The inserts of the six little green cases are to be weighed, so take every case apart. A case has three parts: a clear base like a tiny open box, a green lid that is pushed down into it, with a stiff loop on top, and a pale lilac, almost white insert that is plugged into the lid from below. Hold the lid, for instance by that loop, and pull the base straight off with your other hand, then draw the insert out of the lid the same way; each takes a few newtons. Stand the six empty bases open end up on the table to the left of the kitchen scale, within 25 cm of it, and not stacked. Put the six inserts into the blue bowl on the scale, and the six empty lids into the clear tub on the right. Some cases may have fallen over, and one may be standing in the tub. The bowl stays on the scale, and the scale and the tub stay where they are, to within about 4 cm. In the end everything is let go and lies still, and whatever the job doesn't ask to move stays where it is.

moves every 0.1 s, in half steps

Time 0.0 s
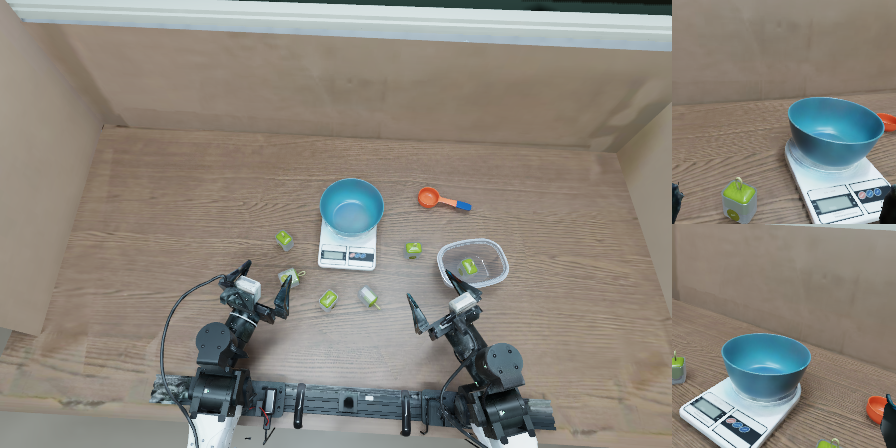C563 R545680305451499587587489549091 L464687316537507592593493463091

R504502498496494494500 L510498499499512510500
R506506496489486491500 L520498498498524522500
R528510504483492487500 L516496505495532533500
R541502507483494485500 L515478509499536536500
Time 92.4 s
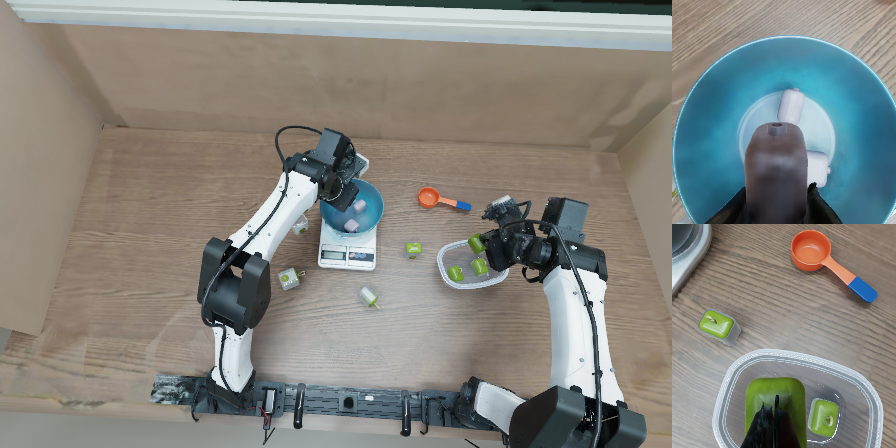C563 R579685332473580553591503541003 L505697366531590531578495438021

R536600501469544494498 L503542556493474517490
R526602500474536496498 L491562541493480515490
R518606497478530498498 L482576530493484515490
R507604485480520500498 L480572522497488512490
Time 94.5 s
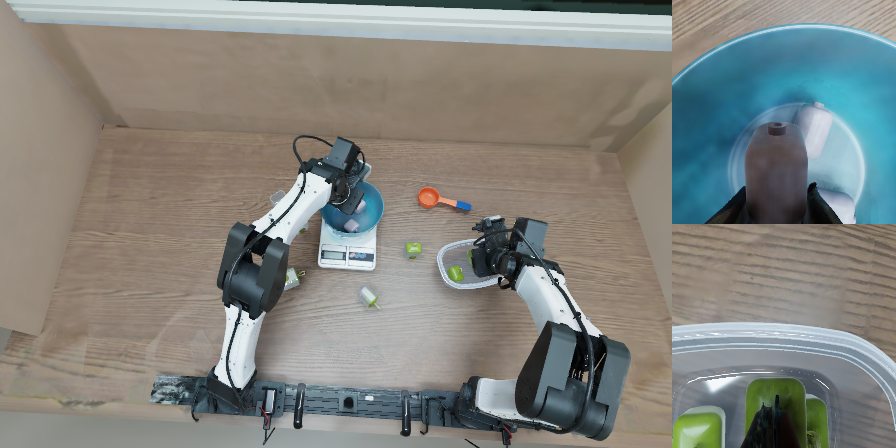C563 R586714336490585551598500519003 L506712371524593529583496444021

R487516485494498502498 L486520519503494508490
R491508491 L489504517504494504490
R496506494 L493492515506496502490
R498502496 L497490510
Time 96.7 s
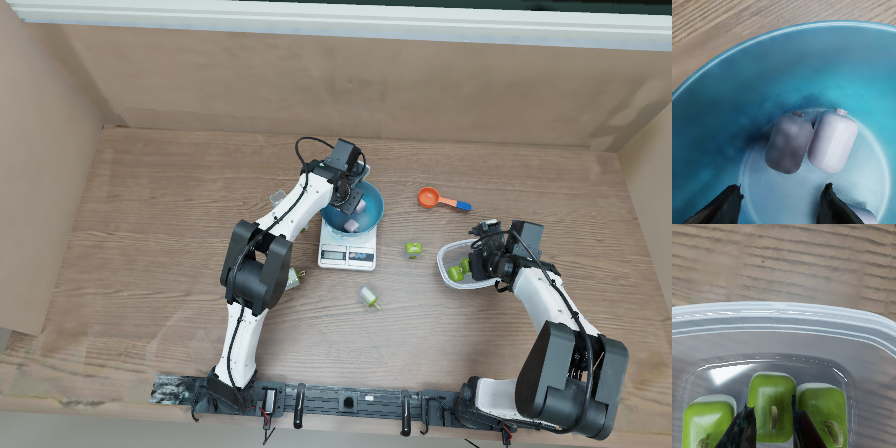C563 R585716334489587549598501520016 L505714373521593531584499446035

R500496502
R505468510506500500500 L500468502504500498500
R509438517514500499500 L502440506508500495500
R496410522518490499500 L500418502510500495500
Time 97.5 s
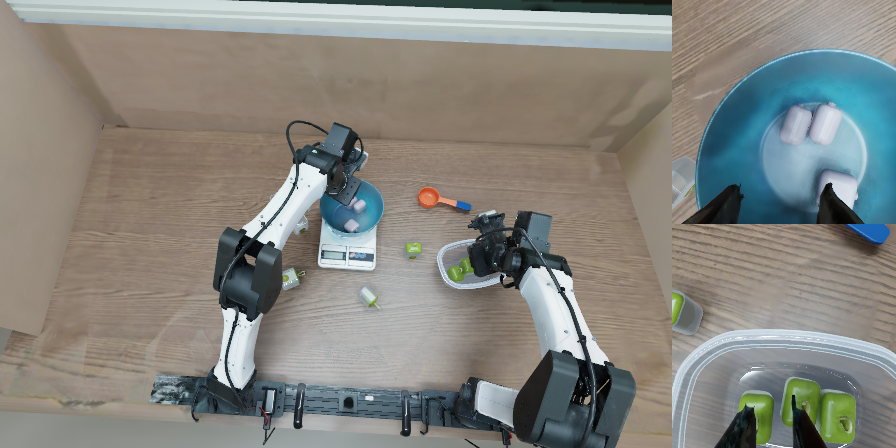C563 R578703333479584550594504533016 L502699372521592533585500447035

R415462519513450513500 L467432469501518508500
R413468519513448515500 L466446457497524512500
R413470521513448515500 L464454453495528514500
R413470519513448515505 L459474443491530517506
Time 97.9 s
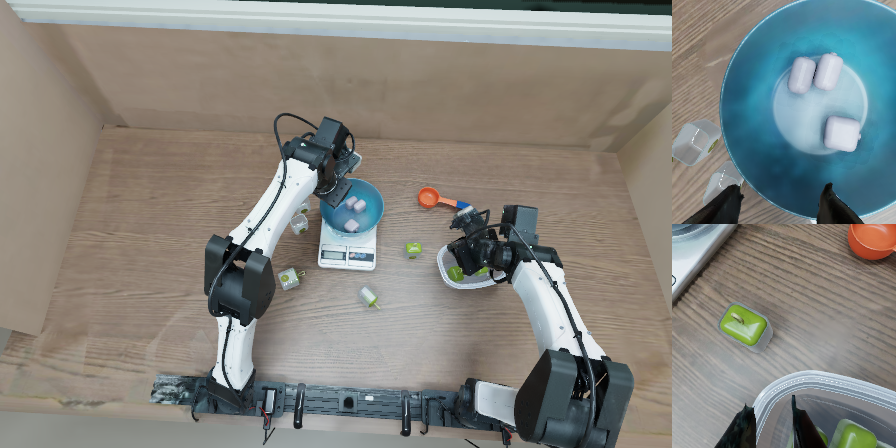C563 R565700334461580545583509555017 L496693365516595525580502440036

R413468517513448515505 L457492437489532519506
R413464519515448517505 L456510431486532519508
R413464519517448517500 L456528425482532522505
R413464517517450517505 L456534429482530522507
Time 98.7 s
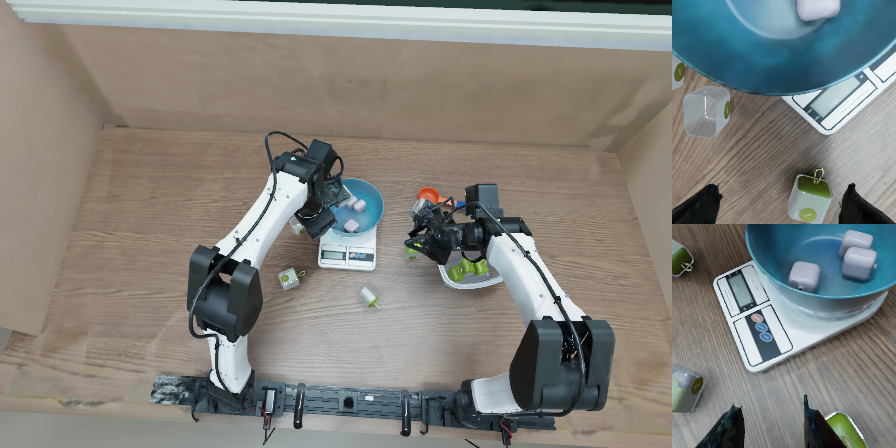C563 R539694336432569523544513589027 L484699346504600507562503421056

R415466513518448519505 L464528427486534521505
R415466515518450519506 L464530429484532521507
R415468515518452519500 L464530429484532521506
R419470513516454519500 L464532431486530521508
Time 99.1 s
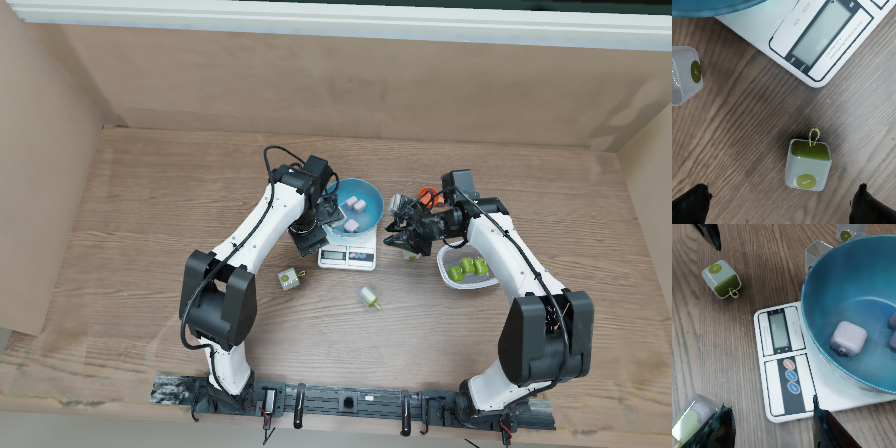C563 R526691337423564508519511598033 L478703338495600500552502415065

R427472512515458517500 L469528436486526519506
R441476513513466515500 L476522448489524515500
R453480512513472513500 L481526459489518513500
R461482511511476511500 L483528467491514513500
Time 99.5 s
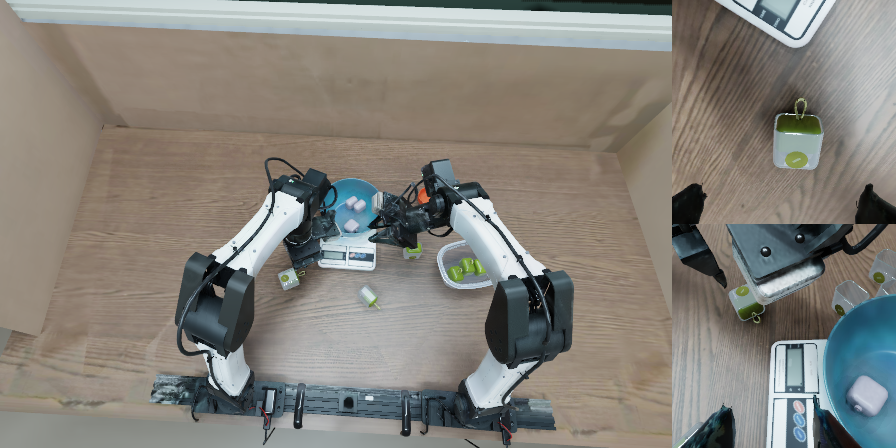C563 R518689337420560497502508600033 L474707332489599495546500411069

R465484511509480511500 L486528471491512511500
R469486513507482509500 L488528475491512511500
R473488512505486510500 L492528477491512509500
R477490512507488509500 L492528479491510509500
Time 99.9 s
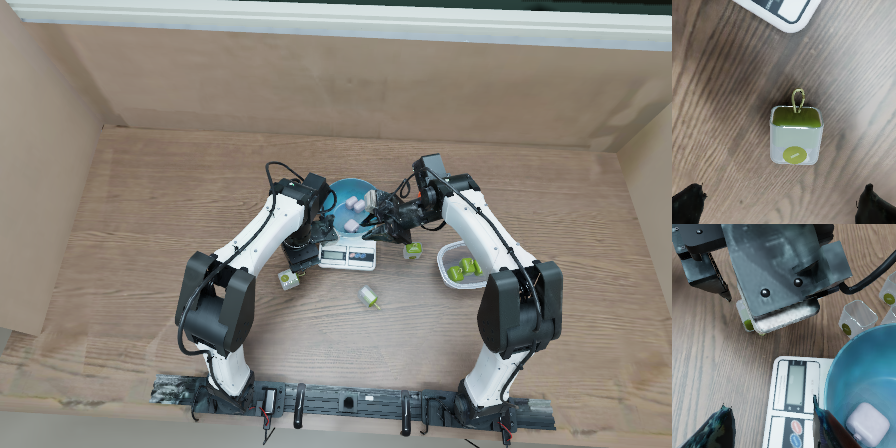C563 R514688338419558492494506600033 L473709331486599493545500411069

R478494506503488508500 L492530481491508507500
R478496502498488506500 L493532485493508507500
R478498502498488506500 L493532485493508507500
R482498503500492506500 L491530483491508509500
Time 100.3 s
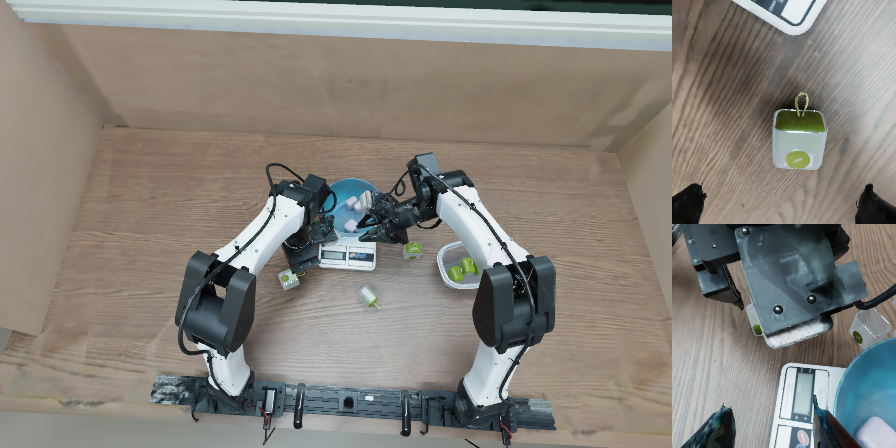C563 R512688337419557487490508599033 L473710331486599495545501410069

R487496507503494508500 L490528481489508509500
R491494509502496506500 L492526481489506507500
R491496509502496506500 L492526481491506507500
R491496511502498506500 L494524480491508507500
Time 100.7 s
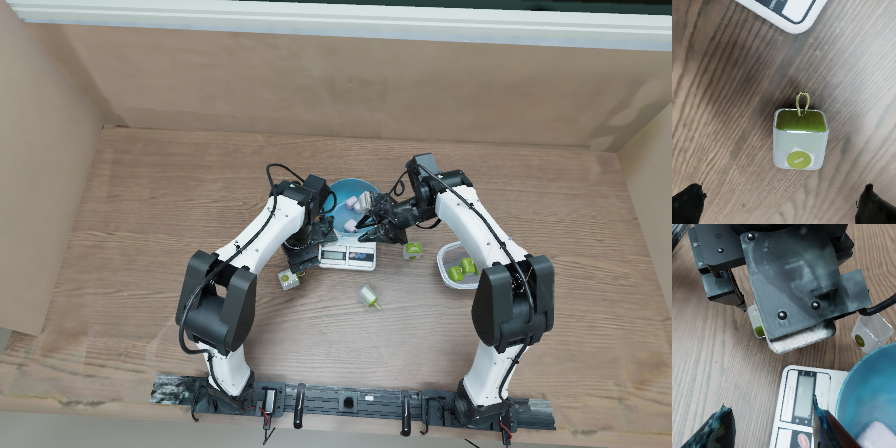C563 R512688337419556486488507599033 L473710331485599494544501410069

R491496509502498506500 L494524480491508507500
R493498507 L497520484492506505500
R494496504 L499512490494504502500
R496498504 L502506494
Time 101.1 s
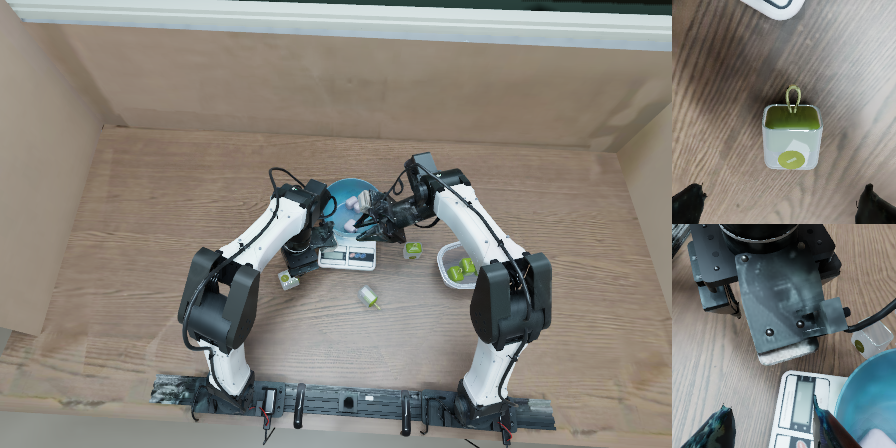C563 R511687337418555486488508599033 L472713329483598491543499410069

hold
hold
hold
hold
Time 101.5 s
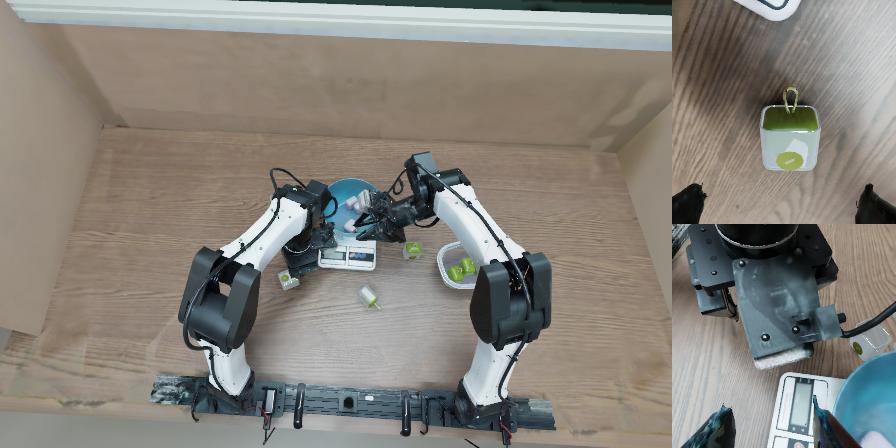C563 R511687337417555486487507599033 L472713329483598491542499409069

hold
L493514493497502508500
L487526487493502517500
L480544480490502523500
L476552478490502523500
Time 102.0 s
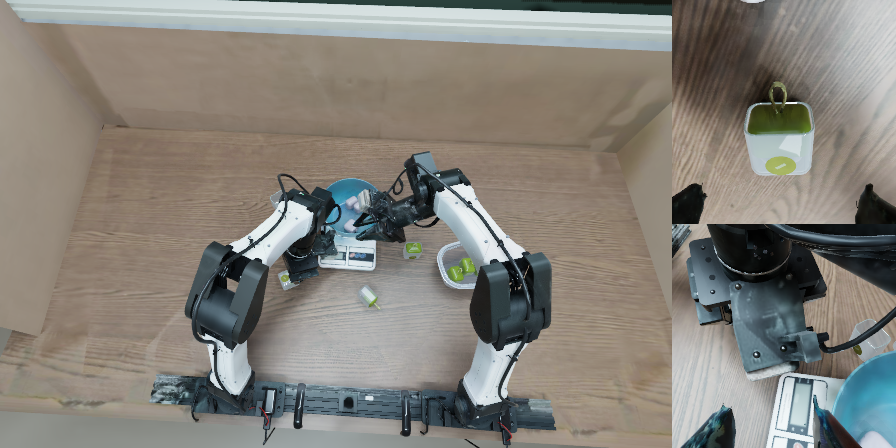C563 R511687338417555486487507599033 L470718326475596486539497408069

L476552482493500517500
L479546490499496510500
L480540496500494506500
L478538500500492504500
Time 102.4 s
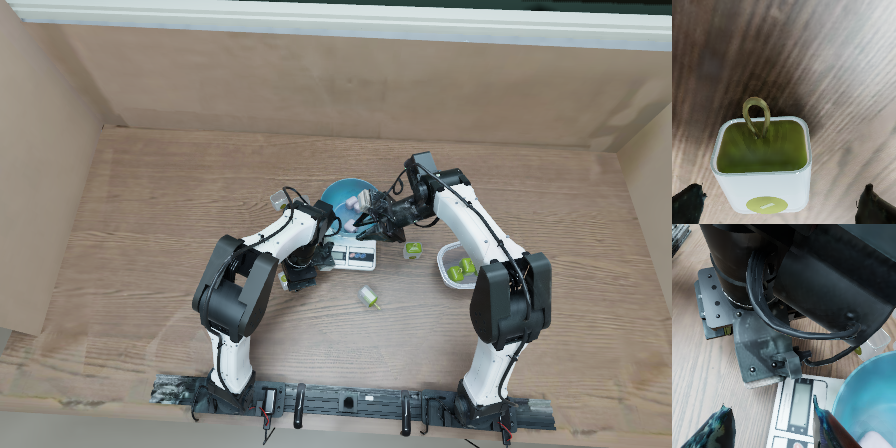C563 R511687338417555486487507599033 L468727324470594484538496408069

L482530505504492502500
L489522509506494500500
L489510509504494500500
L489502507502492502500
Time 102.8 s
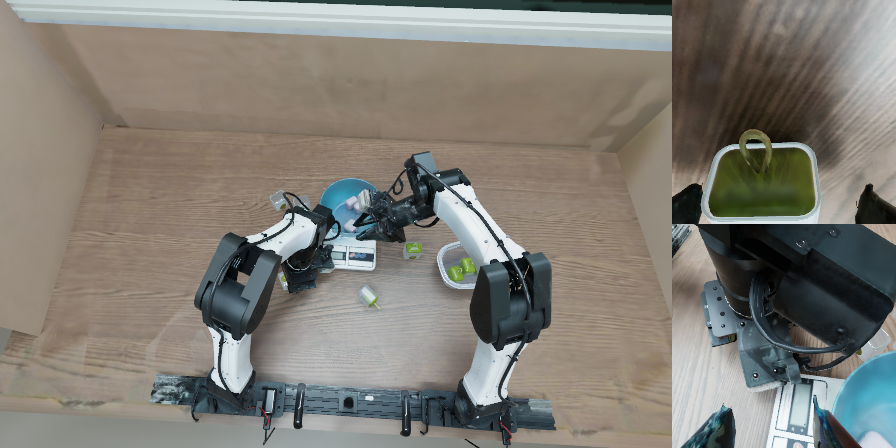C563 R511687338417555486487507599033 L468730324470594486538498407069

L488500505502492502500
L491500507502492502500
L491500507502494500494
L491500507502494500494
L493500507502494500494
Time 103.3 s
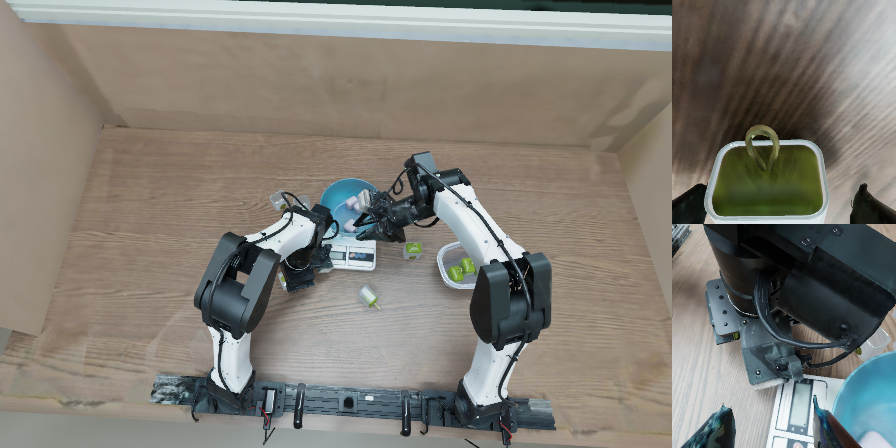C563 R511687338417555486487507599033 L467730324470594485539498408064

L496500504
L498500502502496500460
L500500502502498500460
L500500502502498500460
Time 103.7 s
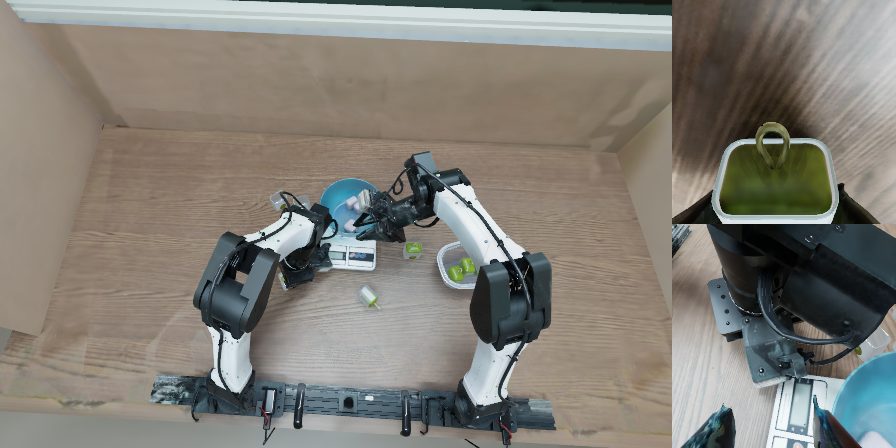C563 R511687338417555486487507599033 L466730324470594485540498409045

L500500500500500500460
L500500500500500500460
L500482502505500492490
L500462502511500483490
L502448504514502469490
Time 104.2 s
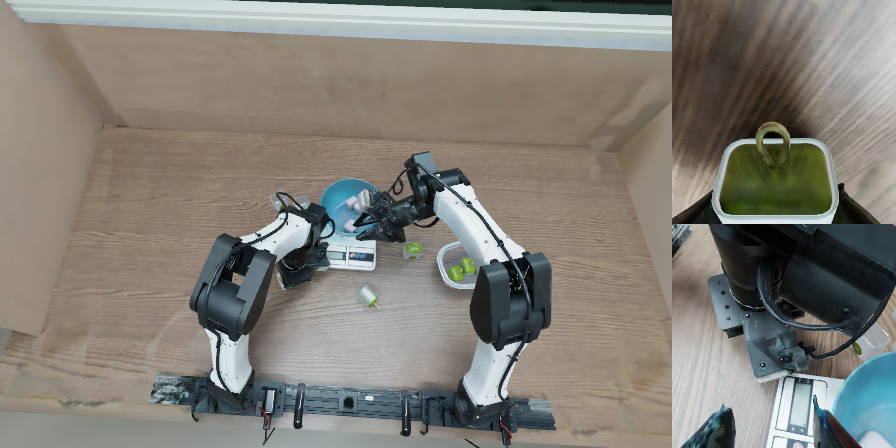C563 R511687338417555486487507599033 L465729325472595487543500409045

L513436507517506459490
L529442506516512449490
L538452499511518443490
R490500501498498500500 L542458497511518441490
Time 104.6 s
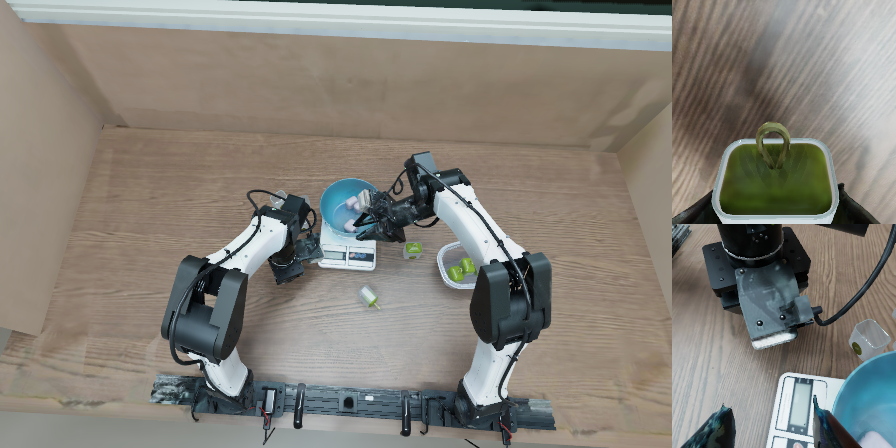C563 R511687338417555486487507599033 L465723326494600496543499410045

R480500502498496500500 L542458501515518439490
R468496503500492502500 L543456505517518438490
R462492501500492504500 L543454505519518438490
R456488502500490504500 L543456507519518438490
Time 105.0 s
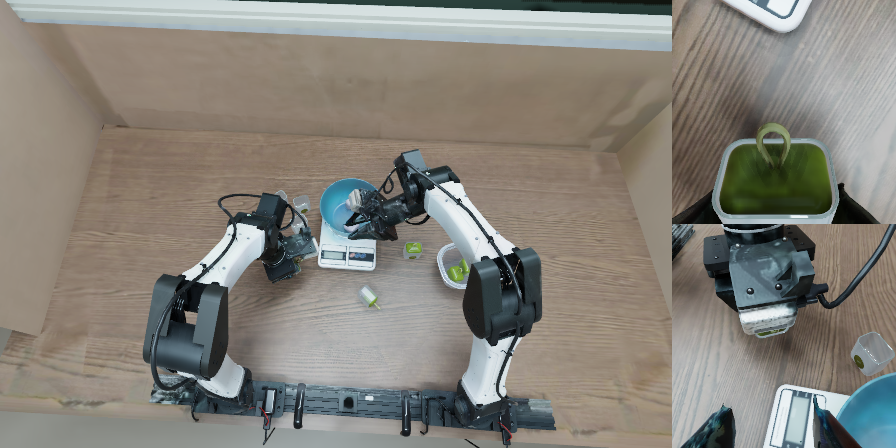C563 R505688338418555483483505598033 L468719329520598505540496408045

R452488502500490504500 L545454506521518438490
R450488502500490506500 L545454506521518440490
R450488498498490506500 L543450505523516440490
R448486500496490506500 L541450507523516442490
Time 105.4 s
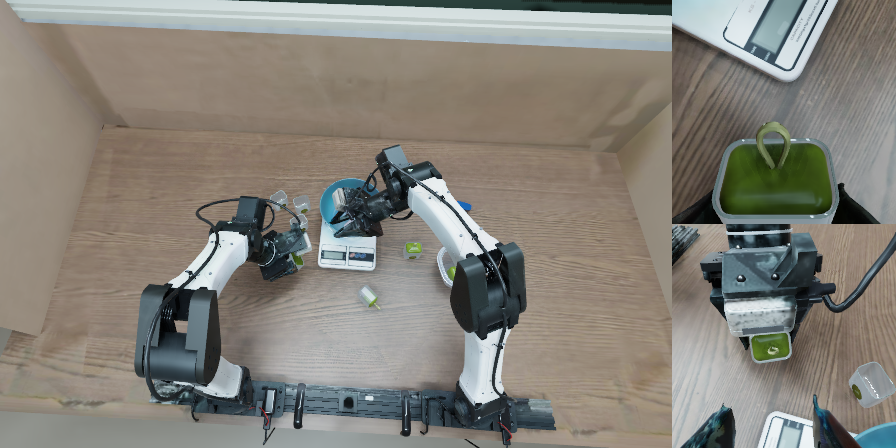C563 R497687339418554479476501597033 L470717331544589513538495407045

R448486500496490506500 L537450507524514444490
R454496498494492504500 L537456505522514444490
R461504493492496503500 L534462501518514448490
R473506494492498503500 L534466497513514457490
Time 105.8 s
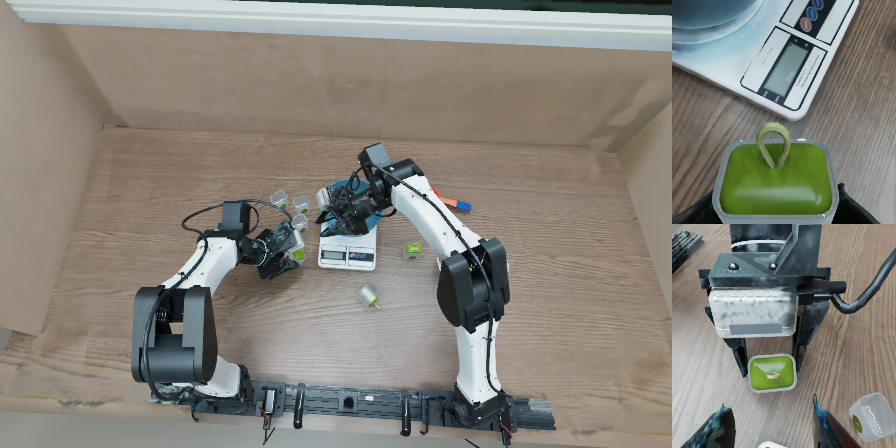C563 R490688339419553475471502596033 L472715334563575520536495407045

R481508493492500503500 L530472498511512463490
R488508495494500502500 L526478498509512467490
R491512493492500501500 L522482496510510469490
R493516489490500499500 L520482496510510473490
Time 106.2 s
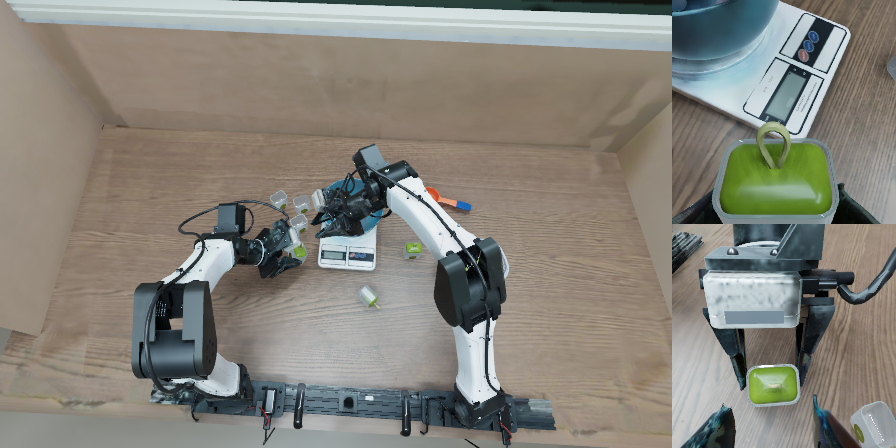C563 R487689339419553474471501596033 L474714335571567522534494406045

R493514493492500501500 L520478498510510475490
R494510496 L518474503512510479490
R496510496494502500500 L516474503513510481490
R498508496 L516478497509508485490
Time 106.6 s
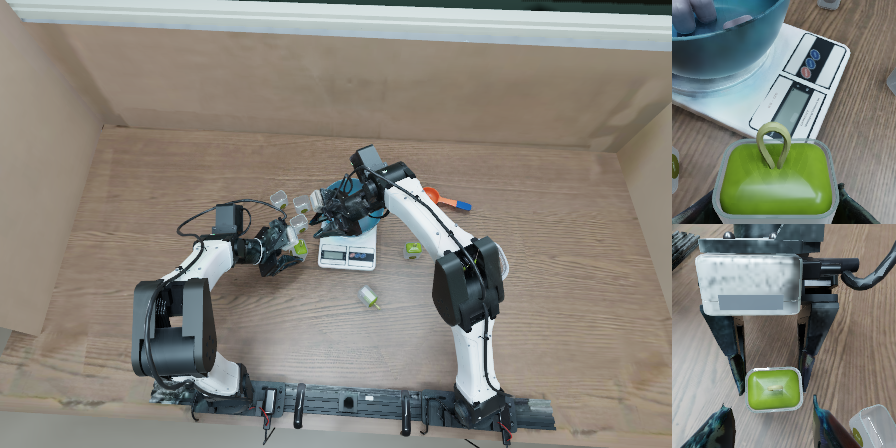C563 R486689340419552475471500596033 L475712337575561524533496406045

R500506494494502500500 L514482495507508487490
R501508492492502501500 L513484493505508490490
R501508490492500501500 L513484493505508490490
R503510488492500499500 L512486495505508490490
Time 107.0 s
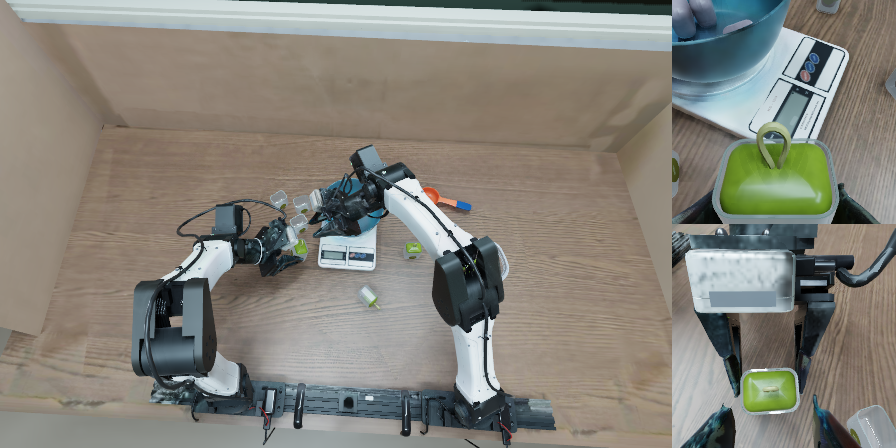C563 R486690340418552475471500596033 L475712336576561524533496406045

R503506490494500500500 L512486495505508490490
R501504492 L510488495505506492490
R502498496 L506492496504504496490
R500492498 L504496498
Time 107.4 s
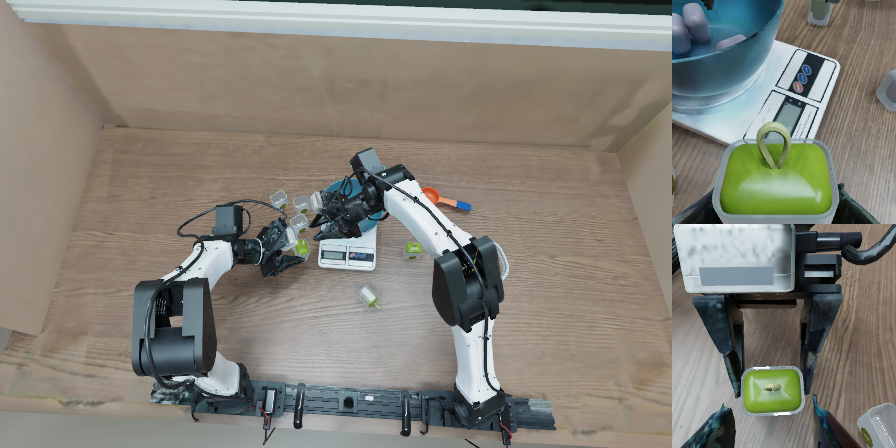C563 R486691339418552474471503596033 L476711336579557523530497405045

R500494500
R500494500
R500496500
R500496500
R500496500
R500496500
R500496500
R500496500
R500496500
R500496500
R500494500
R500494500
R500494500
R500494500
R500496500
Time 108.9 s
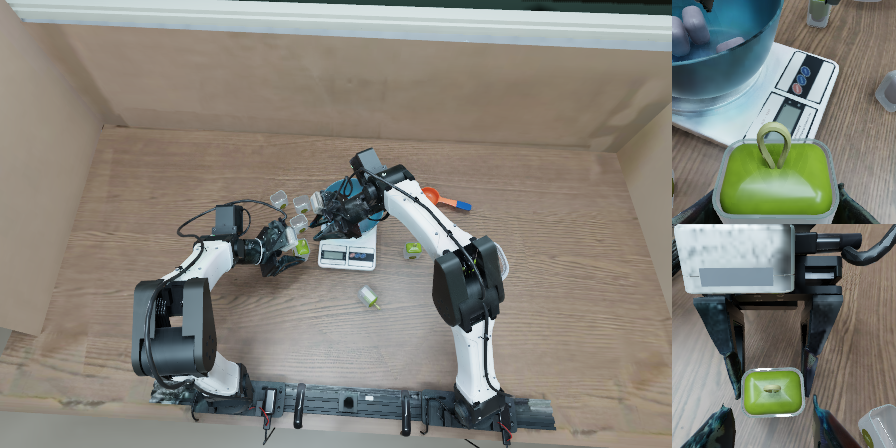C563 R486691339418551474471503596033 L477710336579556523529497405045

hold
hold
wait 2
R496500494498502498500
R489500487
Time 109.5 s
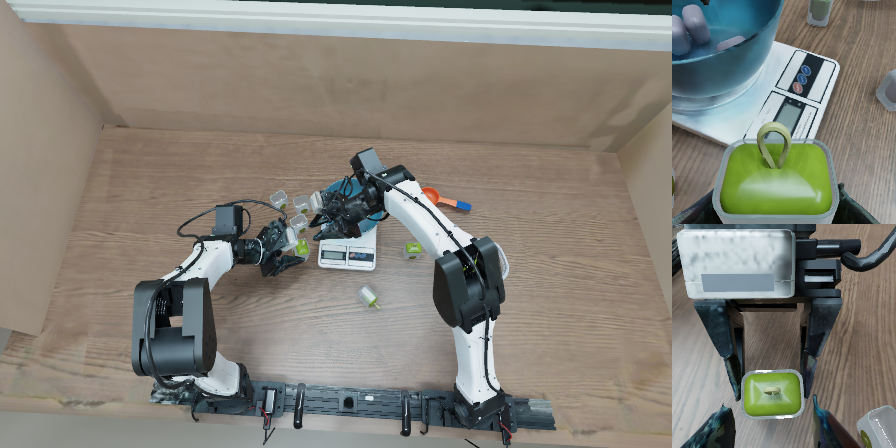C563 R486690338418551474471503596033 L476711336579557523530497405045

R478516482
R472530482
R475542484
R479544488496502494500
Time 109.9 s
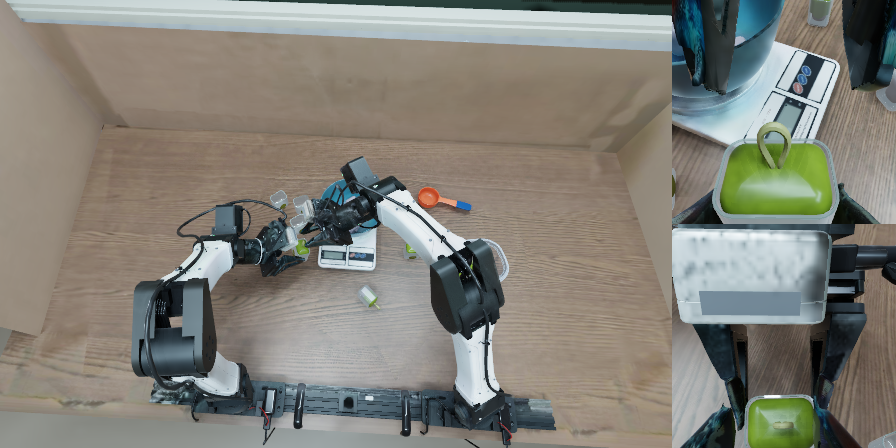C563 R481694335418550474471501596033 L476710336579557523530497405045

R484544497498502494500
R488546505498502494500
R495542506496502494500
R500540504493502493500
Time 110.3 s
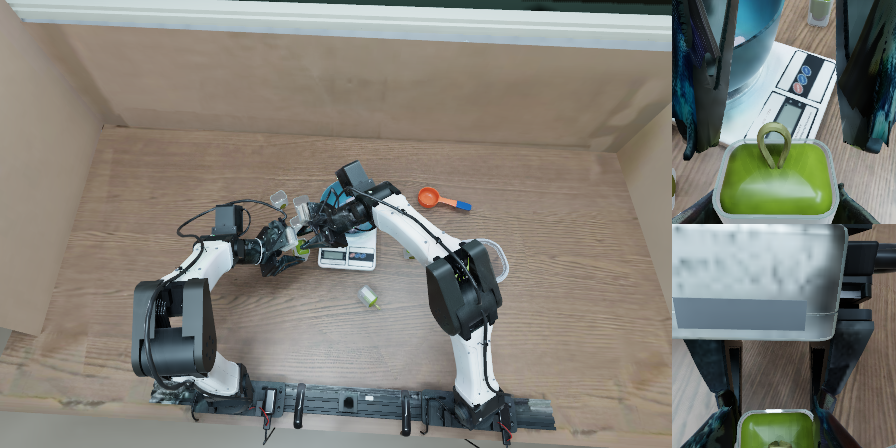C563 R479695335417550475470499596033 L476710336579557523530497405045

R502542504493502493494
R500542504493502493494
R500542504493502493493
R500540504493502493500
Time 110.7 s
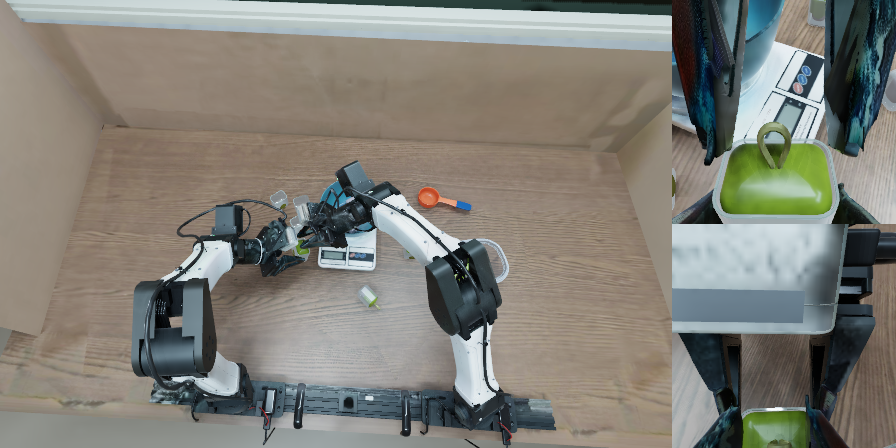C563 R479696335417551475471500596026 L476710336579557523530497405045

R500536502494502495494
R500524502
R500512500498500498494
hold
